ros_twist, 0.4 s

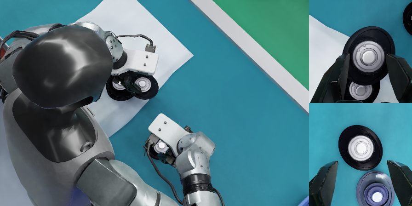R 188 -82 54, -8 43 -90, 98 20 1, 58. L 230 75 88, 27 -43 -86, -81 -59 4, 44. Camera -51 -319 1230, 22 27 -94, 78 -63 0

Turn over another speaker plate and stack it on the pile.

right_twist: {linear: {x: 0.003, y: 0.000, z: 0.002}, angular: {x: 0.00, y: -0.02, z: 0.00}}
right_gripper: {position: 0.057}
left_twist: {linear: {x: -0.001, y: 0.002, z: -0.006}, angular: {x: 0.06, y: 0.02, z: -0.01}}
left_gripper: {position: 0.028}
